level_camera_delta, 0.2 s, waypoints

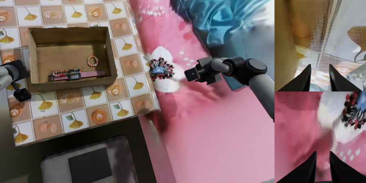R 434 623 262, -1 100 0, -34 0 94, 21. L -263 762 280, 2 85 53, -90 25 -35, 27. Camera 798, 26 93 27, 96 -27 0

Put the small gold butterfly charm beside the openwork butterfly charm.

R500500500500500500499 L486487467497498502499
